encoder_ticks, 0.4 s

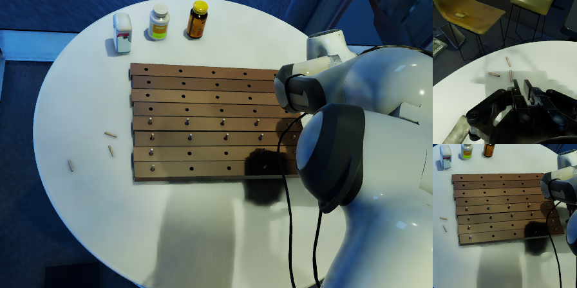R joints -19 50 -1 -86 -34 103 -37, 502 -327 47, -58 -37 -73, -56 83 2, 17. Camera 105 192 850, 48 -22 -85, -6 -98 21
1835,2622,2032,1067,1666,3216,1632,17

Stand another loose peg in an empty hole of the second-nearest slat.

1844,2647,2023,1078,1637,3236,1625,18
